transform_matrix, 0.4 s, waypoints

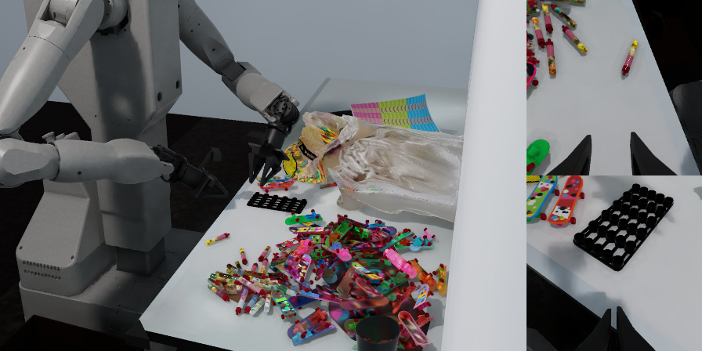R 322 -67 45, 68 46 -58, 56 -83 0, 5. L 440 -117 125, -16 -67 -72, -97 24 0, 30. Camera 975 -1714 903, -28 87 -41, 95 31 0
right matrix: 0.476 0.562 0.677 0.322 0.328 -0.827 0.457 -0.067 0.816 0.005 -0.578 0.045; gripper: 0.005
left matrix: -0.171 -0.972 -0.164 0.440 -0.701 0.236 -0.673 -0.117 0.692 0.000 -0.721 0.125; gripper: 0.030

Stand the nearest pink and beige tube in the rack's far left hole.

right gripper: 0.004
left matrix: -0.412 -0.844 -0.343 0.388 -0.645 0.536 -0.545 -0.222 0.644 -0.004 -0.765 0.046; gripper: 0.031
